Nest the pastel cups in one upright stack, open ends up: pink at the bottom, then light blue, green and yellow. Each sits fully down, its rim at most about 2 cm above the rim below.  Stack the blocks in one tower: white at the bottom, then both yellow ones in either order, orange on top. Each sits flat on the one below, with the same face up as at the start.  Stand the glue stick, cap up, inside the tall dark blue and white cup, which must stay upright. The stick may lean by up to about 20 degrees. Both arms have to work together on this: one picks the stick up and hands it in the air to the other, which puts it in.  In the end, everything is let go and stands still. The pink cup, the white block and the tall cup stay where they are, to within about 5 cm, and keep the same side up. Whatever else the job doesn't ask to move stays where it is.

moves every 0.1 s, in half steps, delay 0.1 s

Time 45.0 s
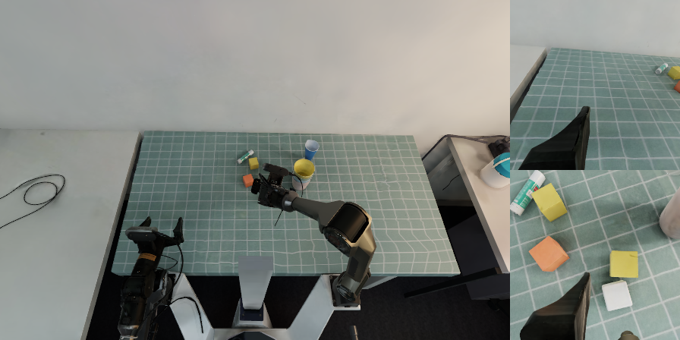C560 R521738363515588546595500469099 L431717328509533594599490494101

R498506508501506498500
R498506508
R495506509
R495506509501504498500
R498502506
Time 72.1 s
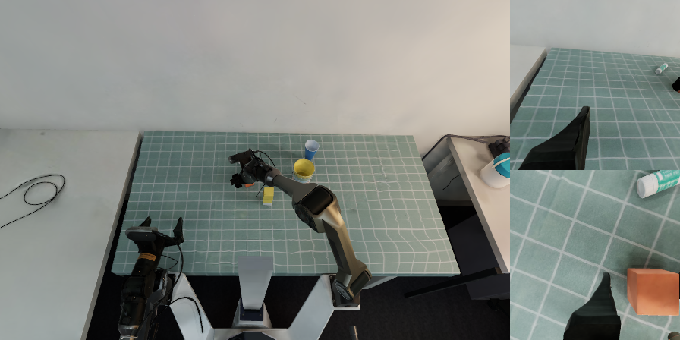C560 R494751381487594531593500538063 L431717328509533594599490494101

R511514497
R511514497
R511512497
R509510496
R507508498
R504504499
hold
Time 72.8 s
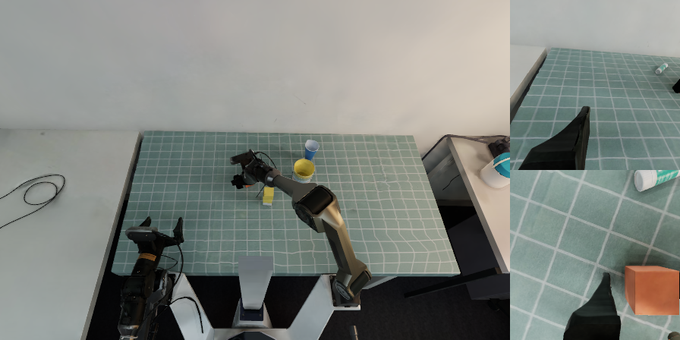C560 R495753380489595530593500537063 L431717328509533594599490494101

hold
hold
hold
R500500500499500502460
R498500499499500502460
R498500499500500500470
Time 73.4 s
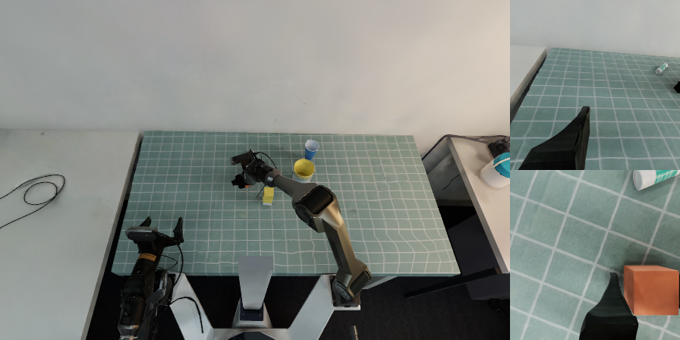C560 R495753380489595530593499537040 L431717328509533594599490494101

R498498499500500500488
R499498498499500502491
R498498499500500500491
R498498499500500500491
R500474494500506500490
R503450490498510499490
R510410480498522499490
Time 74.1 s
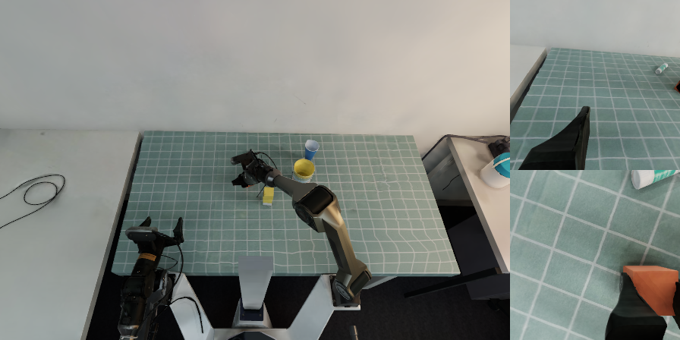C560 R497752380490595529594499534028 L431717328509533594599490494101

R511376474502530501490
R517360463504538501490
R523362455502540501490
R534394443501536498490
R540422437501530498490
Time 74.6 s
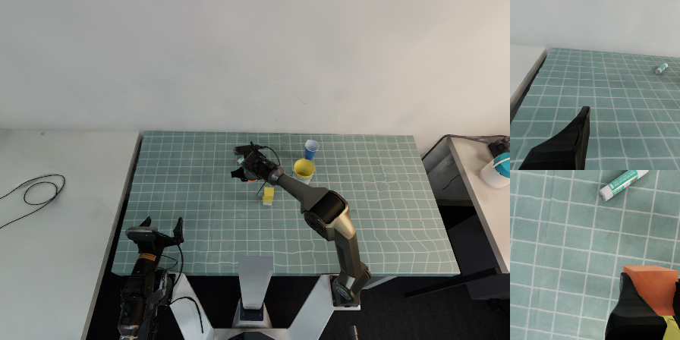C560 R500728373497595531599500511028 L431717328509533594599490494101

R532454453502518499490
R535478449501516498490
R537490448501514498490
R534494453501512498490
R530492461502510499490
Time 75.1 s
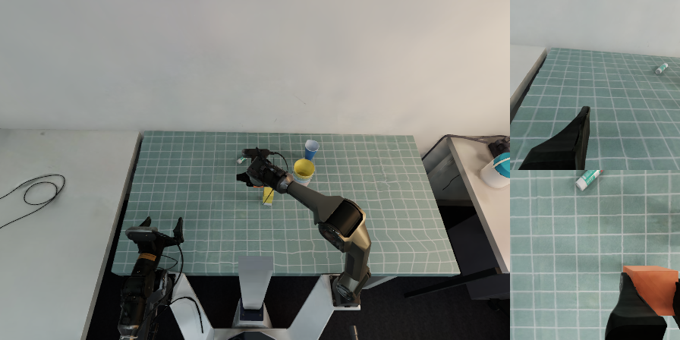C560 R507723362502595530600499498028 L431717328509533594599490494101

R526492468502508499490
R523492471502508501490
R517492476502506501490
R514492481
R510494486
